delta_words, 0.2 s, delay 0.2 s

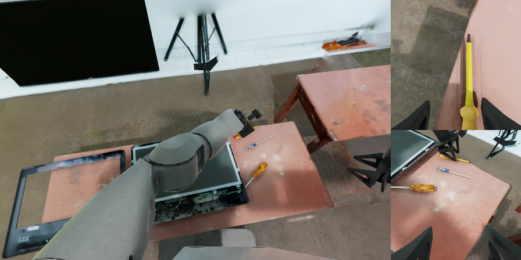R 548 645 212, -58 59 56, 69 0 72, 55. L 258 877 480, 45 86 25, 46 1 -89, 54. Base. Camera 898, 0 88 47, 100 0 0

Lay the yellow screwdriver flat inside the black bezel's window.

R right 0 tipaway 0 open 1 L right 1 down 8 near 9 tipnear 1 open 1 B500500500
